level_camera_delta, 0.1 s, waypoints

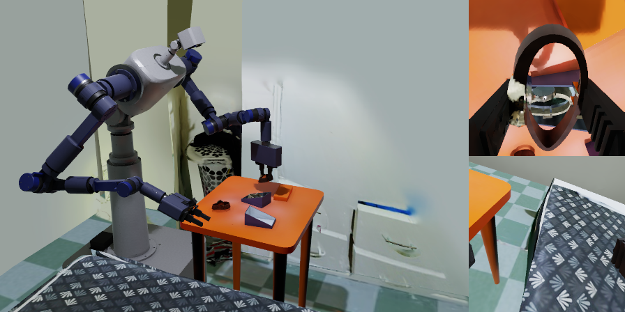R -111 745 1378, 88 37 -31, -22 -27 -94, 82. L 140 752 1799, 3 100 -2, 68 -3 -73, 37. Camera 858, 0 34 94, 100 0 0

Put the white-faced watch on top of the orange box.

R500499498500500500500 L537503511499478500488
